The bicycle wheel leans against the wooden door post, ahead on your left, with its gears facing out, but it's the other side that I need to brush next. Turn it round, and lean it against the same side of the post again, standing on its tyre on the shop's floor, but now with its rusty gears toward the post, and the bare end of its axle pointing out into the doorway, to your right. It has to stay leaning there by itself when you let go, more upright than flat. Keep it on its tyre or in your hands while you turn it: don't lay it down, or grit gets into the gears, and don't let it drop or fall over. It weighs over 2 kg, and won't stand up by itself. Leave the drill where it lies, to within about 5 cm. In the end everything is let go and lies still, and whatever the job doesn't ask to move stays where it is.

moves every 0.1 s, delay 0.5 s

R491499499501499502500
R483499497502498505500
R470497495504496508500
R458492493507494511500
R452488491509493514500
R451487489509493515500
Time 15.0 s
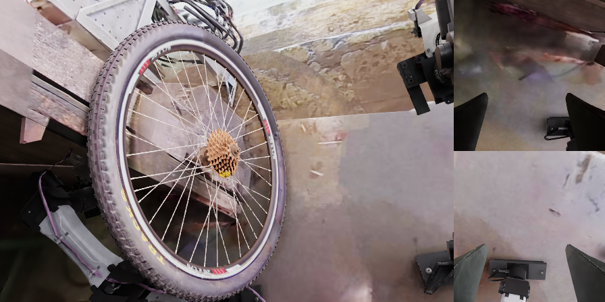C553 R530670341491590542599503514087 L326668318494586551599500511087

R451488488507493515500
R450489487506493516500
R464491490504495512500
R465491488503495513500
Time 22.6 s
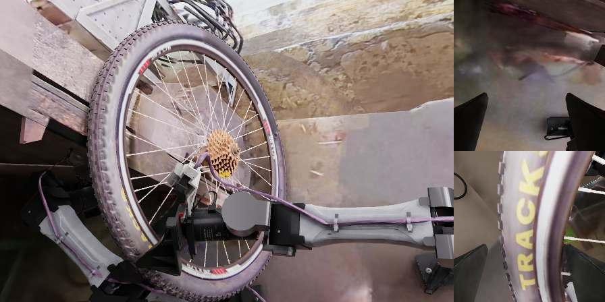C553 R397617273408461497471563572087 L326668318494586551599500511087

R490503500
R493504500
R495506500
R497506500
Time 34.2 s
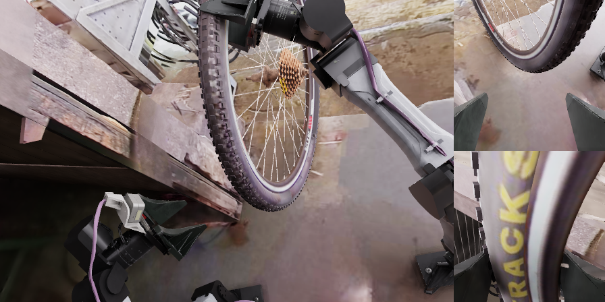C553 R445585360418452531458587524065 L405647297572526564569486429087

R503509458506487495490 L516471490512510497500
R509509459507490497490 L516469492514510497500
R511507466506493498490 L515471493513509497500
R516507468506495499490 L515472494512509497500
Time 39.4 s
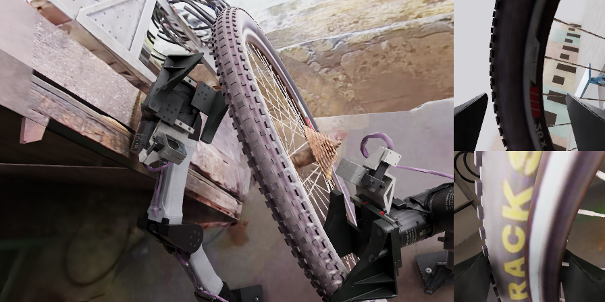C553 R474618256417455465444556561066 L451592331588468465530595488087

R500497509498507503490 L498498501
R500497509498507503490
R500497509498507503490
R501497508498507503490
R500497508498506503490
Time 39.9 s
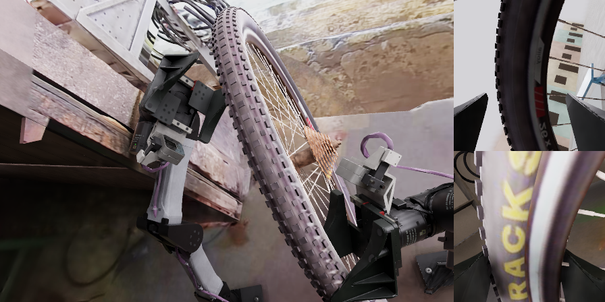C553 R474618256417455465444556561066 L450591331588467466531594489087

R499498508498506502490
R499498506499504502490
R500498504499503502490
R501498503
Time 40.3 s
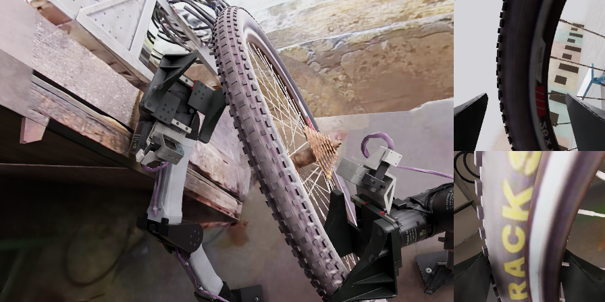C553 R474617256417455466444555562066 L450590331588467466531594488087

R502498502
R501499501
R501499501
R501498501
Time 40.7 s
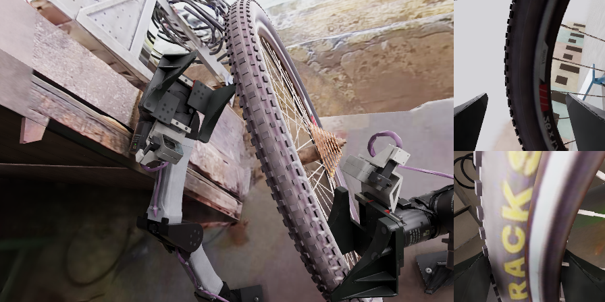C553 R475617257417453470446555563066 L450590332588466466532594488087

R501498502
R501498502
R501498501
R501498501 L507497500501499500500
R501498501 L515494499502499499500
R501498501 L527489496505499498500
R501498502 L534484490509499496500
R501498502 L527483486512498495500
R501498501 L522485490513497493500
R501499501 L520487494510497493500
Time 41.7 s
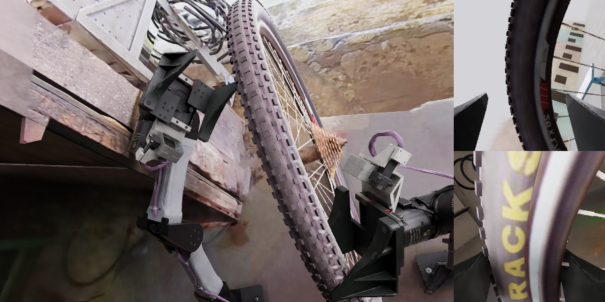C553 R475617257417453470446555564066 L451590334588466468531594485087

R501498501 L519487495508498493500
R501498502 L519491497506499494500
R501498501 L516494499505499495500
R501499501 L511496499503499497500
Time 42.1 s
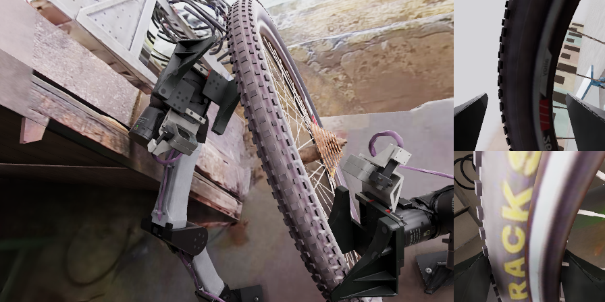C553 R475617257417453470446555564066 L460588333588465467532594486087

R501498502 L510496497503499497500
R501498502 L510495495503499497500
R501499501 L512496495503500497500
R501498501 L513497496502500497500
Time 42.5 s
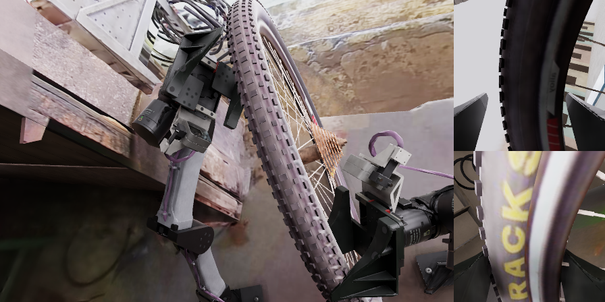C553 R475617257417453470446555564066 L465584332587463466537593492087

R501498501 L513499498
R501498502 L510499498
R501498501 L506498497
R501498501 L504499496
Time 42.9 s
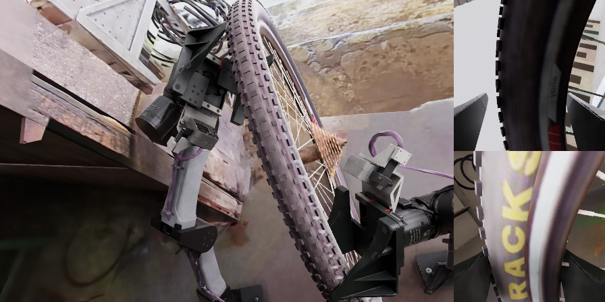C553 R475617257417453470446555564066 L467583332586461467539592494087

R501498502 L504500496
R501498502 L505500496501501500460
R501498501 L505500497500501500460
R501499501 L504498497501500499460
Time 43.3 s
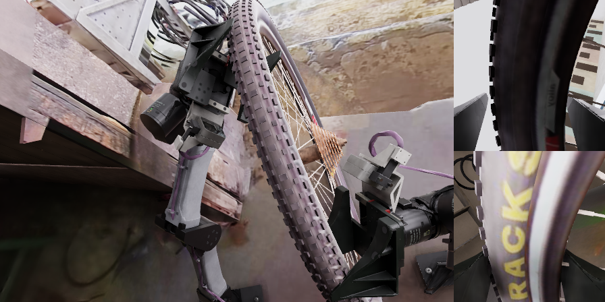C553 R475617257417453470446555564066 L470583333585460467541591494087

R501499501 L502496497501500498460
R501498501 L502496496501500498460
R501499501 L502496496501500498460
R501499501 L502496497
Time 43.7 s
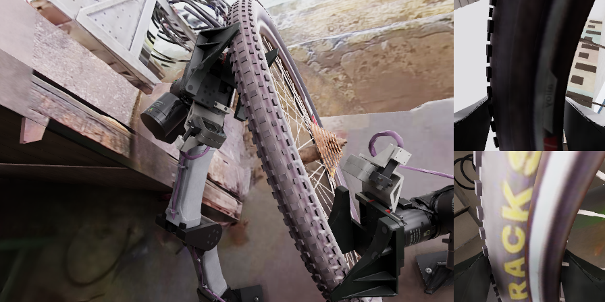C553 R475617257417453470446555564066 L470584333586461466540592494068

R501499501 L502496497
R501499501 L502496496
R501499501 L501496496
L501496496
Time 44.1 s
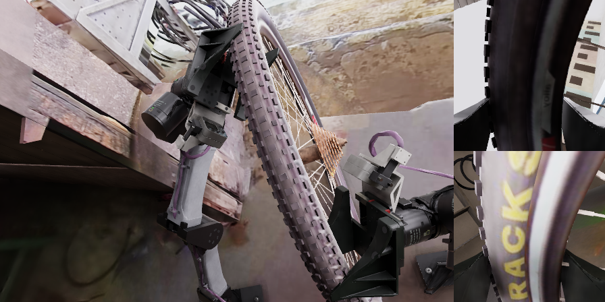C553 R475617258417453470446555564066 L470584333586461466539592494067

L502496497
L502497497
L502496496
L502496497
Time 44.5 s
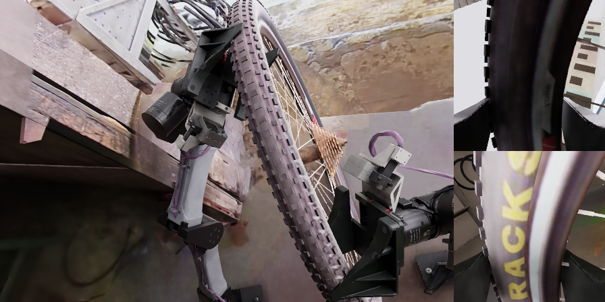C553 R475617258417453470446555564066 L470584333586461466539592494067

L502496497
L501496496
L501496496
L502496497
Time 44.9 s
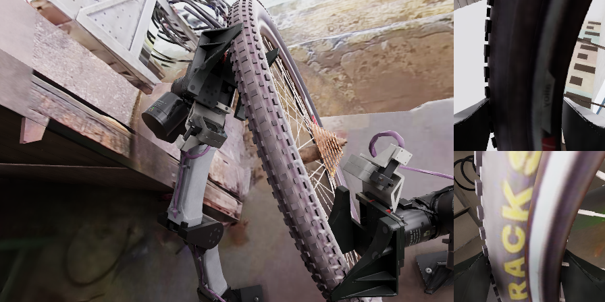C553 R475617258417452471446555564066 L470584333586461466539592494067

L502496497
L502496496
L501496496
L501496496
L502496497
L502496497
L502496496
L501496496
L501496496
L502496497
L502496496
L502496496
R500500500500500500523 L501496496
R499501500500500500523 L501496497
R503501503500500500520 L502496497
R503505506498499497500 L502496497
R511510510497497495500 L501496496
R518513511497494494500 L501496496
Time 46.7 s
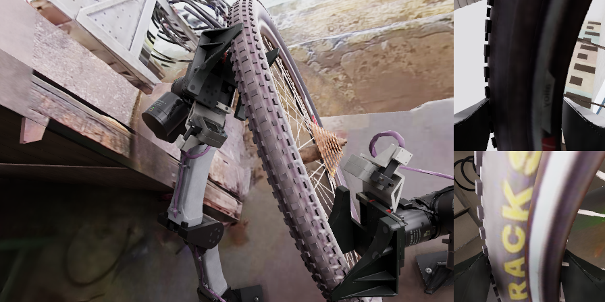C553 R475617258417452471446555564067 L471584333586461466539592494067

R523517512495490491500 L500497501499498498490
R523523511492486487500 L499497505499497498490
R508517518486488481500 L496498512497496497490
R494507531478492479500 L492499518496494497490
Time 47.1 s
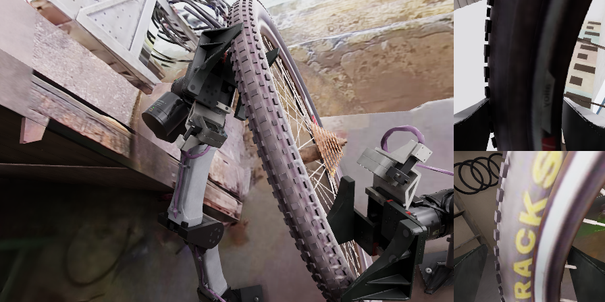C553 R478614260419447474447549569087 L471584333586461466539592494067

R488494542476498483500 L490500525495493497490
R493489527483499490500 L492500521496494497490
R499481522491503495500 L491500521496493497490
R501477527494507497500 L490500523495492497490
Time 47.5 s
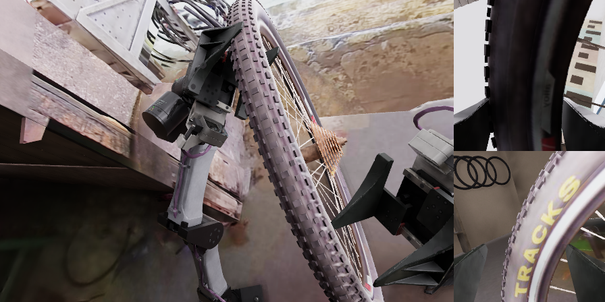C553 R488613264424441472447529580088 L470584333586461467540592494067

R500473537494510498500 L488500528495491497490
R499482530493506498500 L491500522496493498490
R502483531493507499500 L487500527495491498490
R505482535494509500500 L483501532494489497490
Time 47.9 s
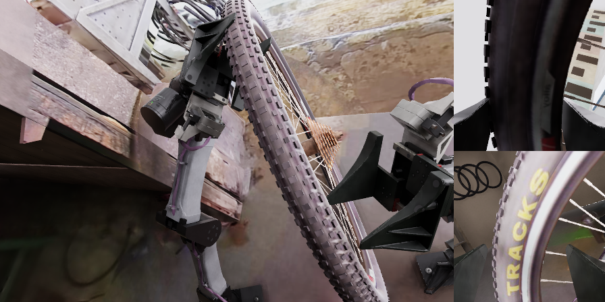C553 R486611275417447482454546576088 L467585341587458475542591492067

R508478542494512500500 L480502537493487497490
R511478545494512501500 L478503538493486497490
R514478544494512502500 L477504536493486498490
R515479542494511502500 L478504532494486498490
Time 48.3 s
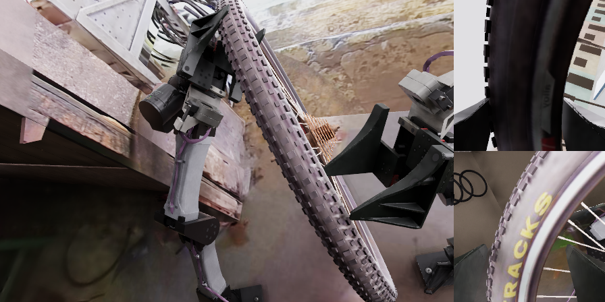C553 R486605284416446493464546581088 L464585348588456482544590491066

R511484530494507502500 L485502520496490499490
R514481527496507501500 L491500511498490500490
R518478531496509501500 L494499506499490501490
R522474534496511502500 L495498502499489502490
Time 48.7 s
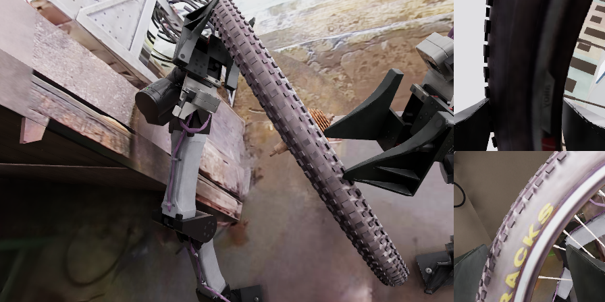C553 R489599295416446505476545586088 L459586358588453495546588491066

R516482525495507502500 L498497497501493502490
R517478521495507502500 L501496494501492503490
R520472520495509501500 L505496491501491504490
R524467522496512502500 L507494487502490505490
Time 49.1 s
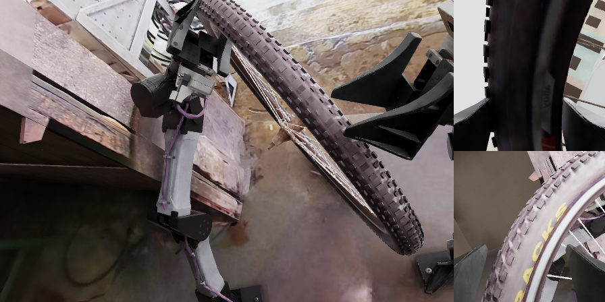C553 R493594306419444516488544589088 L452589370587452512550586491066

R518477517495507502500 L510492482504494504490
R513475505496507501500 L519491475505496506490
R511469496496509499500 L527489469506496507490
R509463488498511498500 L534487463507495509490
